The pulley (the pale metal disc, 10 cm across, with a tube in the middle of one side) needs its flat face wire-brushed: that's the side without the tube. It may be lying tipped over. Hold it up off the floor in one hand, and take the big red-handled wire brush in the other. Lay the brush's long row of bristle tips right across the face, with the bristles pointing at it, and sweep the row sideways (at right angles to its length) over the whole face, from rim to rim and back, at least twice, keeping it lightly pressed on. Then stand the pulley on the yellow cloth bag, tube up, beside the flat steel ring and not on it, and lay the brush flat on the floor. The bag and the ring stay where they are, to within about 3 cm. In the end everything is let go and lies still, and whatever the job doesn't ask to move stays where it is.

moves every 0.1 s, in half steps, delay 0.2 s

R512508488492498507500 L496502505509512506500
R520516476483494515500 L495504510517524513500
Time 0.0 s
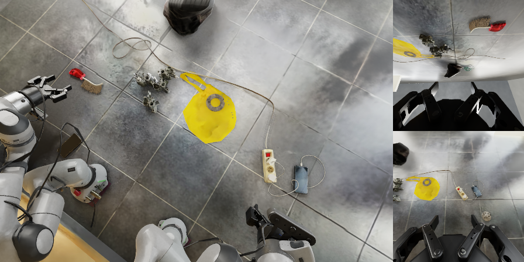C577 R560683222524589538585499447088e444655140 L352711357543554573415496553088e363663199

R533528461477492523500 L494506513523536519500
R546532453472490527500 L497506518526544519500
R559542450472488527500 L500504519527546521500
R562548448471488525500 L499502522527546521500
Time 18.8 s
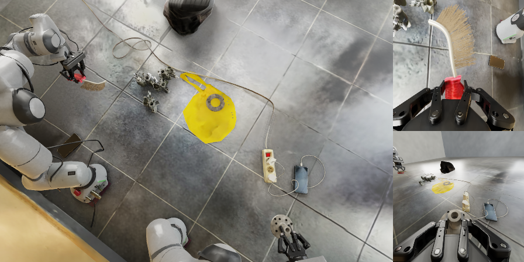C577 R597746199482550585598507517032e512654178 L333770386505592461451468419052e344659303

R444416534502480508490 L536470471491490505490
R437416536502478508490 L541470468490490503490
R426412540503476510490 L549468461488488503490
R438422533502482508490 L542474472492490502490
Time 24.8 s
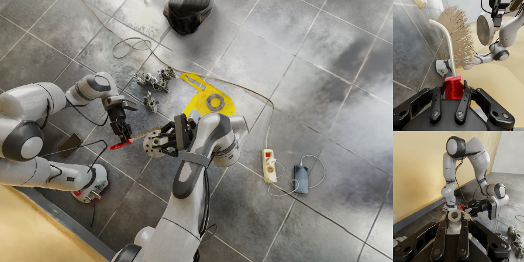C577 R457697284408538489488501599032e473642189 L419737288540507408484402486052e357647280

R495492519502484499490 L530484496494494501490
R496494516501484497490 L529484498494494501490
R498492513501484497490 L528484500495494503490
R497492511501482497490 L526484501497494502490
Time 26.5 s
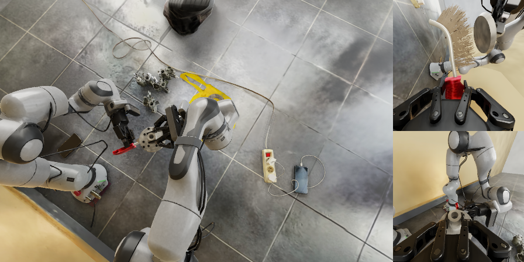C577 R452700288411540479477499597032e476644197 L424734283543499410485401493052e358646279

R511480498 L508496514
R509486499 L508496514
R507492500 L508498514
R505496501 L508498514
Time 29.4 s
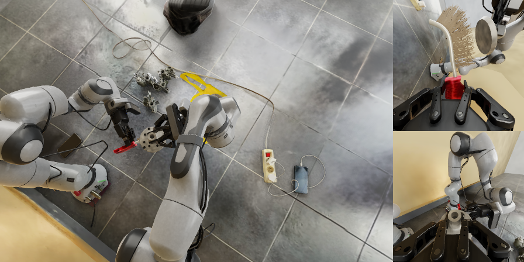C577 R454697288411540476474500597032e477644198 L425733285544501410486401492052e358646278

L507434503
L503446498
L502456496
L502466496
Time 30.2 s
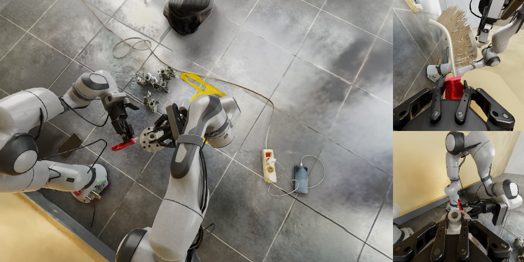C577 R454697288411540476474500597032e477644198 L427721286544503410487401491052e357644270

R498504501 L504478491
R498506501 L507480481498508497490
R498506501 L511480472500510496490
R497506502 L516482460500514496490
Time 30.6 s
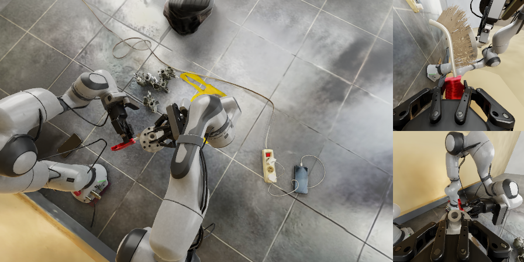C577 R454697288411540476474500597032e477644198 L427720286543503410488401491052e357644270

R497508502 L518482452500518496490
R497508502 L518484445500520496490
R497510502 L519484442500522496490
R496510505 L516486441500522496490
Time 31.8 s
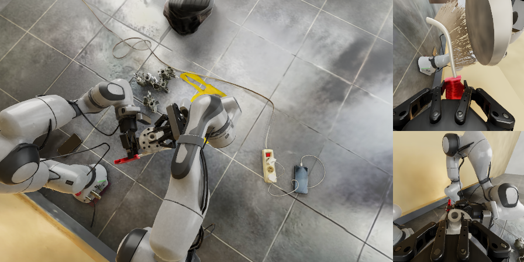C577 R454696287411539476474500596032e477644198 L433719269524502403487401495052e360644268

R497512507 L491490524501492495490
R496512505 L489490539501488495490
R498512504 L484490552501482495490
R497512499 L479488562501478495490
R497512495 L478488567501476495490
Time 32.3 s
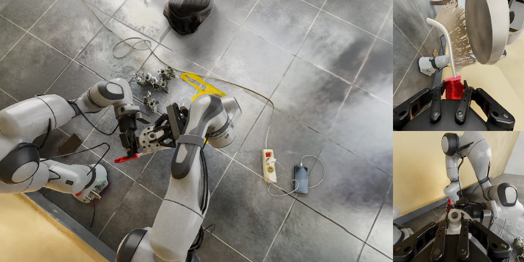C577 R454696289411539477475499597032e477644198 L432719272527502404487401494052e360644268

R498512492 L476488568501476495490
R499510494 L476488561501478495490
R499510494 L477488551501482495490
R499508494 L480488545501484495490
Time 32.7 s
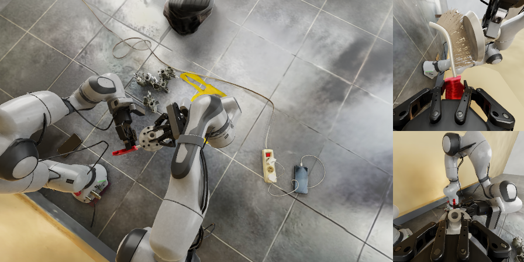C577 R454696289411539477475500597032e477644198 L429719282539502408488401492052e358644269

R500508496 L485488533501488495490
R500508496 L487488524501492495490
R500508496 L489498513501494495490
R500508496 L491506508501498495490
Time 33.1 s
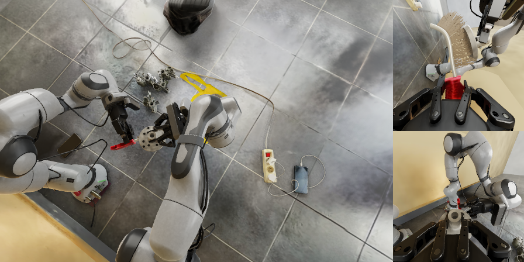C577 R454696289411539477475500597032e477644198 L427719286544503410489401492052e357643269

R500508496 L491512505501498495490
R500508496 L490518503501498495490
R500508496 L490524503501498495490
R500508496 L489528502501498495490
R501504497 L490532503501500495490
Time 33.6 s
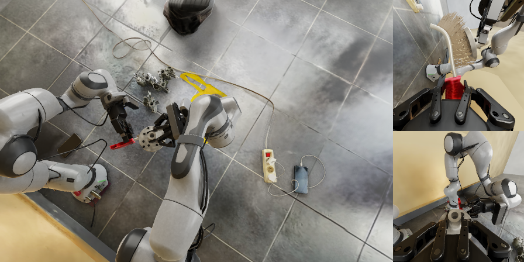C577 R453697288411539477475500597032e477644198 L427720287544502410489401492052e357644270

L490530503503500493490
L489526505503500493490
R503496501 L490522503503500493490
R503494501 L490520503
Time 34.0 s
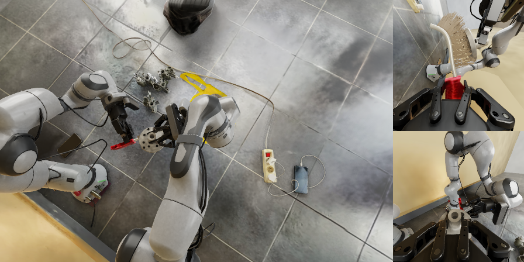C577 R453698288412540476474501597032e477644198 L427721287545502411488401492052e357644270

R503494501 L490520503
R501494502 L490520503
R503494501 L490520503
R501494502 L489518502
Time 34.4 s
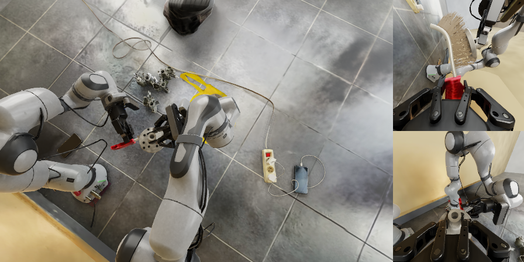C577 R453698288412540476474501597032e477644198 L427721287545502411487401492052e357644271

R502492503 L493514500
R502490503 L495510496
R503490505 L497508495
R503490505 L499506494
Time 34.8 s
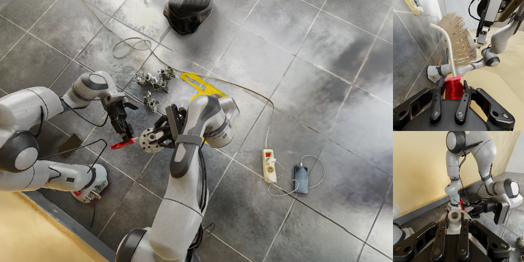C577 R453699287412540475474502597032e477644198 L426723288546501411485401492052e357644272

R503490505 L499506494
R503490505 L499506494
R503488505 L499506494
R503488505 L499506494
R503488505 L500506496
R502488503 L498504497
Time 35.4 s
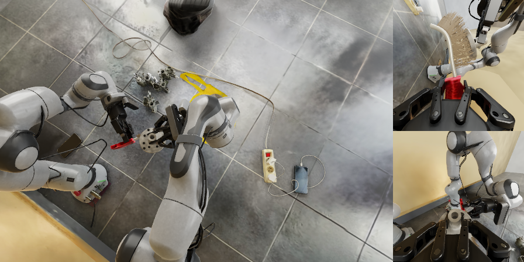C577 R453699287412540475474501596032e477644198 L426723287545501411486401491052e357644273

R500488504
R502488503
R502488503
R500488504
R500488504
R500488504 L500484496494492501490
R502488503 L500470493488484500490
R502488503 L503462493488484500490
R502490503 L506452494491486501490
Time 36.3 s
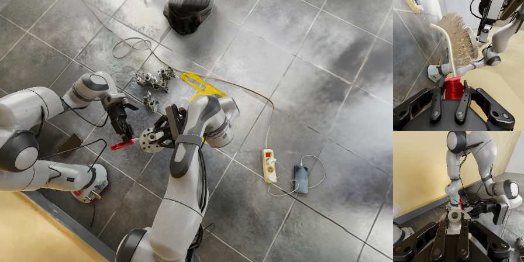C577 R453699287412540475474501596032e477644198 L425724287546501411486401492052e357644272

R502490503 L509450495494492501490
R502492503 L510450497494494501490
R502492503 L510458494494496501490
R501492502 L510464489494498501490
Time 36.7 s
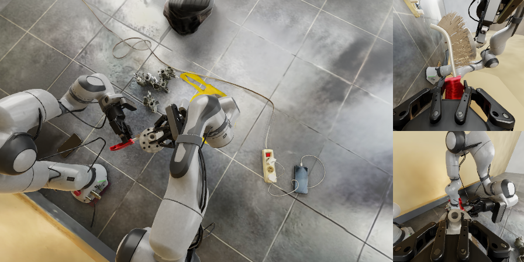C577 R453698288412540476474501596032e477644198 L426722287549500413486401493052e356644270

R501494502 L514468480493502500490
R501494502 L517468471493506500490
R501494502 L523470460493510500490
R501494502 L527470451494514501490
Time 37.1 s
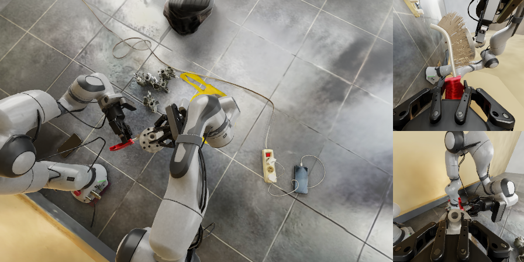C577 R454698288412541476474500596032e477644198 L426721285548500412486401493052e356643269

R501494502 L527470444494516501490
R500494500 L528470441494516501490
R500494500 L526470442494516501490
R500496500 L522470444494516501490
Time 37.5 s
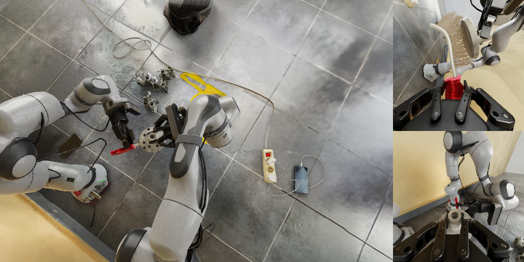C577 R454698288412540476474500596032e477644198 L428721279540499408486401494052e357643268

R500496500 L521470450496514500490
R500496500 L517470455496512500490
R500496500 L514470466496508500490
L512470474496504500490
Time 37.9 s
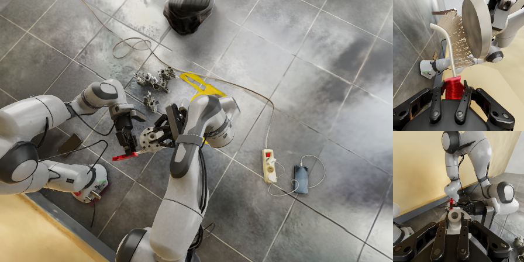C577 R454698288412540476474500597032e477644198 L431721271531499405486401496052e359643267

L509470488
L508470498494496501490
L505470511494492501490
L502472522494488501490
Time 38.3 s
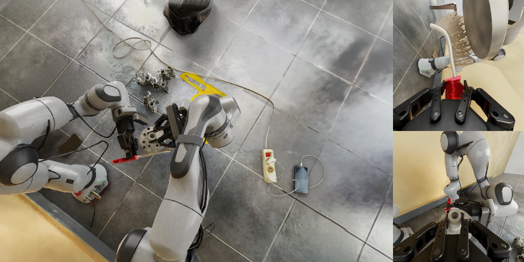C577 R454698288411540477474500597032e477644198 L431721269529500404485401496052e359643267

L497472537494482501490
L494472548494480501490
L490472553494476501490
L489472556494476501490
L488472554494476501490
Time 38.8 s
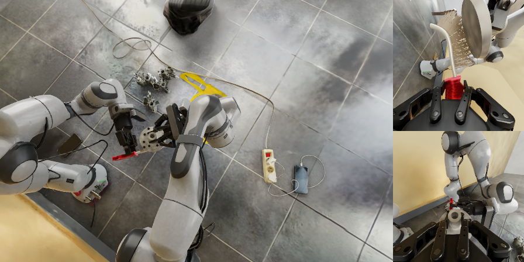C577 R454698288411540477474500597032e477644198 L429720276537500407486401495052e358643267

L489472551494478501490
L489472544494480501490
L491472538494482501490
L494472529494486501490
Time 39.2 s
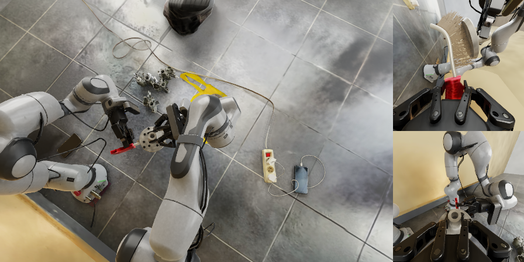C577 R454698288411540477474500597032e477644198 L427720283545500411486401493052e356643268

L498472520494488501490
L502474508494492501490
L508474498494496501490
L512474486494502501490
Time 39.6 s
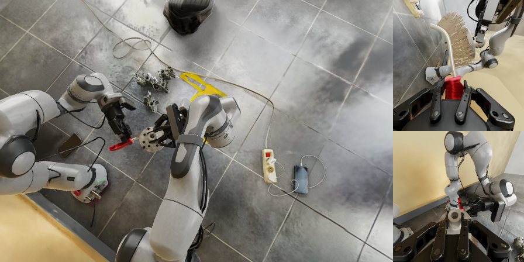C577 R454697288411540476474500597032e477644198 L425720287550499413486401493052e356643268

L518474475494504501490
L522474463494510501490
L525474452494514501490
L528474446494516501490
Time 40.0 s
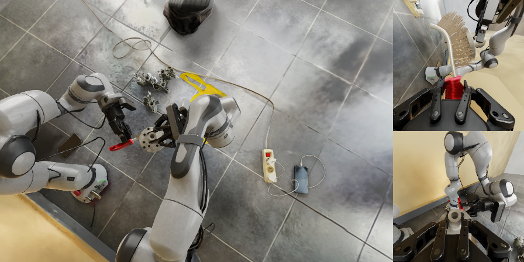C577 R454697288411540476474500597032e477644198 L426720285548499412486401493052e356643268

L526474442494516501490
L524472443494516501490
L522472444494516501490
L521472450494514501490
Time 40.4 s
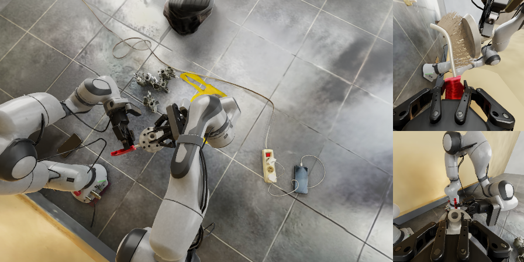C577 R454697288411540476474500597032e477644198 L429721277539500408486401495052e358643267

L520472455494512501490
L514472466494508501490
L513470476494504501490
L510470489
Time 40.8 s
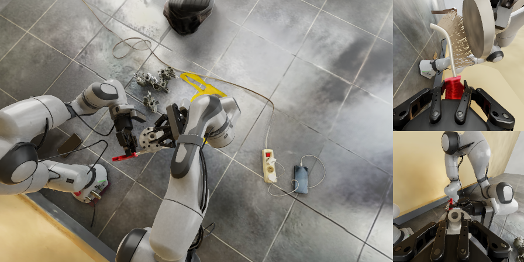C577 R454697288411540476474500597032e477644198 L431721271531500405486401496052e359643267

L508470498494496501490
L505472511494492501490
L502472522494488501490
L498472536494484501490
L496472547494480501490
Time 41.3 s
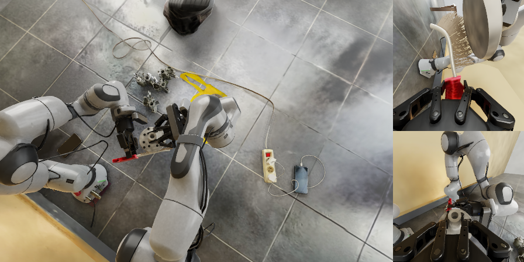C577 R454697288411540476474500597032e477644198 L431721271531499405486401496052e359643267

L491472555494478501490
L489472556494476501490
L489472556496476500490
L487472552496478500490
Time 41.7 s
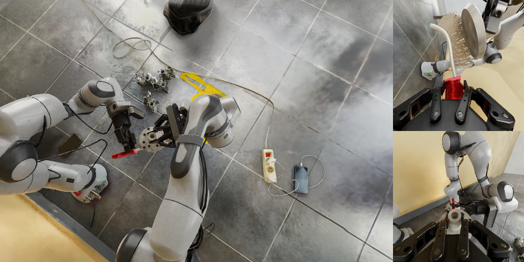C577 R454697288411540476474500597032e477644198 L428720279541499409486401494052e357643268

L490472546496480500490
L492472540496482500490
L495472531496486500490
L497472523496488500490
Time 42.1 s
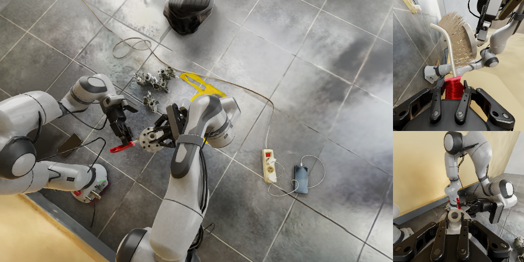C577 R454697288411540476474500597032e477644198 L426720286549499413486401493052e356643268

L499494510496492500490
L498514501496494500490
L499520498496496500490
L497530499
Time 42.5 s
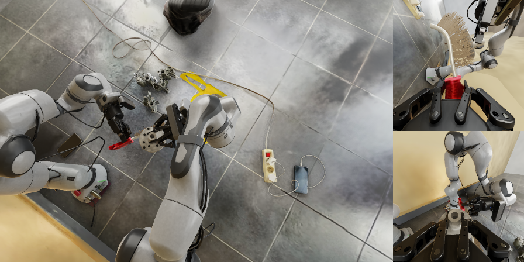C577 R454697288411540476474500597032e477644198 L425721287551499414487401493052e355643269

L496532500
L495532503
L495528503
L495524503
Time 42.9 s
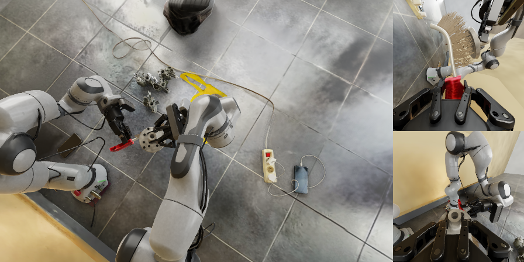C577 R454697288411540476474500597032e477644198 L424725286552499415487401494052e356644271

L495520503
L495518503
L495518503
L496516505
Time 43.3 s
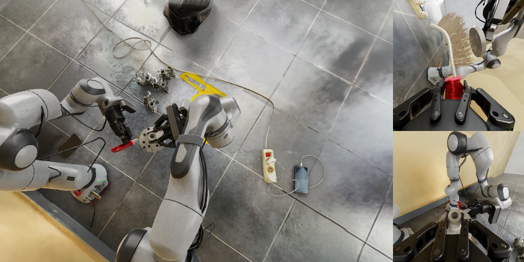C577 R454697288411540476474500597032e477644198 L424729286552498415487401494052e356644273

L496510505
L496504505
L498500504
L499500505
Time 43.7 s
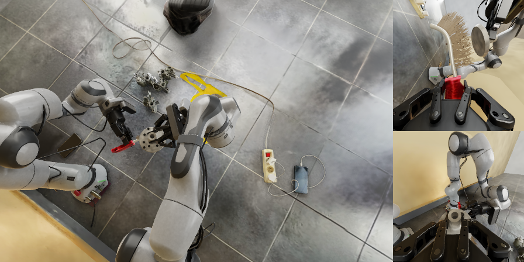C577 R454697288411540476474500597032e477644198 L423731286552498415487401494052e356645275

L499500505
L499500505
L499500505
L499500505
L498500504
L499498503
hold
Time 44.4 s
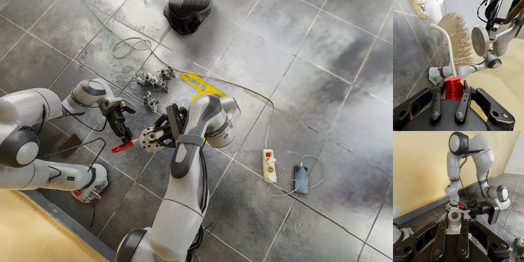C577 R454697288411540476474500597032e477644198 L423731287553498415487401494052e356645275

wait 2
L509476495500504500490
L514454489498506501490
L516438492498506501490
L517428494
L518428499
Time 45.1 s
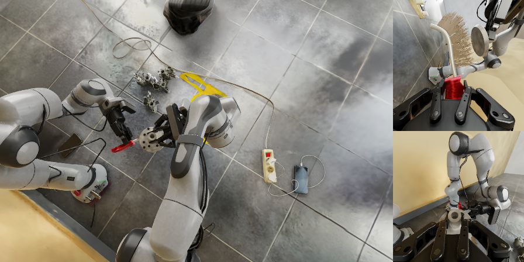C577 R454697288411540476474500597032e477644198 L423729286551497414486401495052e356645274

L519432500
L518438499
L518444499
L517450497
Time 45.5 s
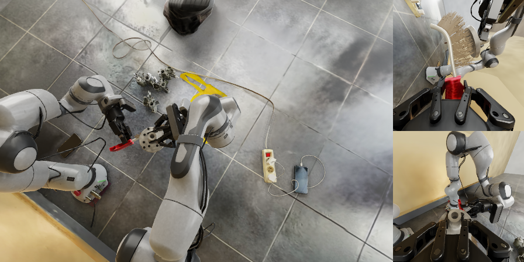C577 R454697288411540476474500597032e477644198 L424723286550498413486401494052e356644271

L515456498
L515462493497500502490
L515468491
L519470481496506500490
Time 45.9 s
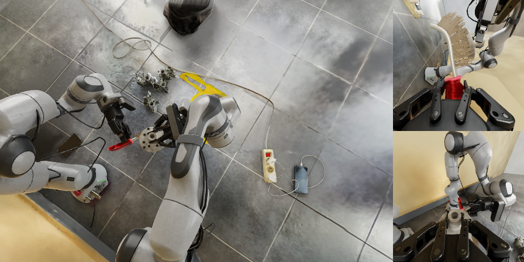C577 R454697288411540476474500597032e477644198 L425720286550499413486401494052e356643268

L523470472496508500490
L527470460496512500490
L529470455496516500490
L529472447496518500490
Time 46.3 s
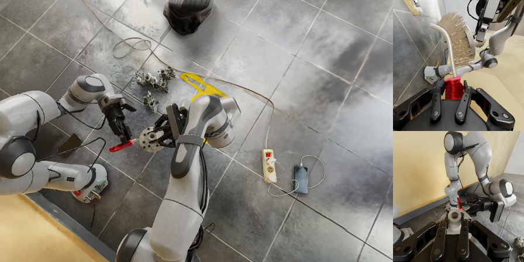C577 R454697288411540476474500597032e477644198 L426720284547499412487401494052e356643268

L530472445497518499490
L528472446497518499490
L526472447497516499490
L523470453497514499490
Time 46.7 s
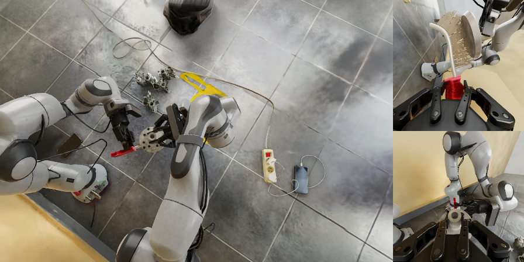C577 R454697288411539476474500597032e477644198 L429720275537499407486401496052e358643267

L519470458497512499490
L516470469497510499490
L516472476497506499490
L512472488
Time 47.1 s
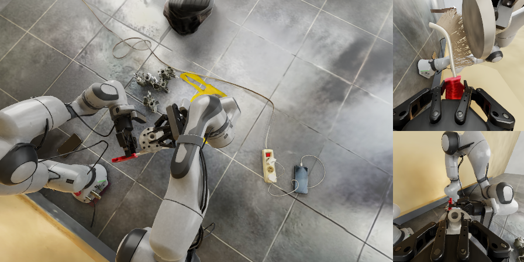C577 R454697288411539476474500597032e477644198 L431720270531498405486401497052e359643266

L511472498497498499490
L507472512497494499490
L505472523497490499490
L501472539497484499490
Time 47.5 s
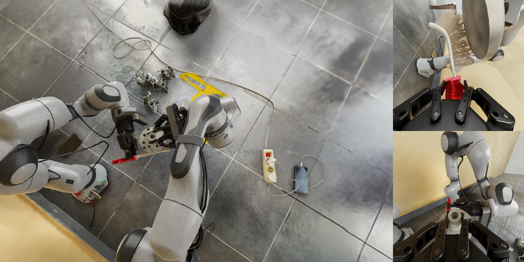C577 R454697288411539476474500597032e477644198 L431720269529498404486401497052e359643266

L496472551497480499490
L494472560497476499490
L492472563497474499490
L491472562497476499490
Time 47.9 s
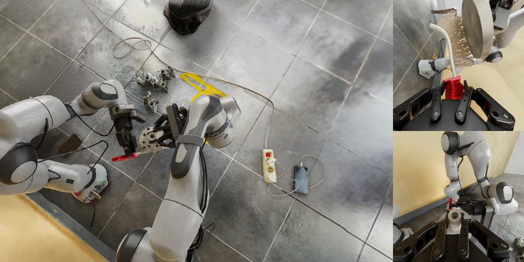C577 R454697288411540476474500597032e477644198 L430720274535499406487401496052e358643267

L490472557497476499490
L492472549497480499490
L494472544497482499490
L496472533497486499490
